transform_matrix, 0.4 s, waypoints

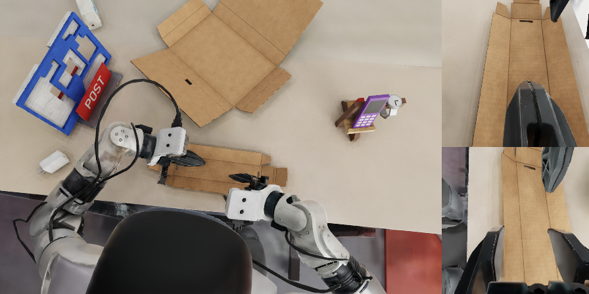R 190 -21 54, 25 72 -65, 93 1 37, 40. L 234 53 40, 4 -85 -53, -100 -6 2, 0. Camera 83 -21 684, 29 6 -96, 19 -98 0
right matrix: -0.270 0.930 0.250 0.190 0.697 0.009 0.717 -0.021 0.664 0.368 -0.651 0.054; gripper: 0.040
left matrix: 0.050 -0.998 0.044 0.234 -0.530 -0.064 -0.845 0.053 0.846 0.020 -0.532 0.040; gripper: 0.000

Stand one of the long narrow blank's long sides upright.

right matrix: -0.297 0.928 0.225 0.184 0.694 0.048 0.718 -0.010 0.656 0.369 -0.659 0.053
left matrix: 0.049 -0.998 0.043 0.234 -0.531 -0.063 -0.845 0.052 0.846 0.018 -0.533 0.040
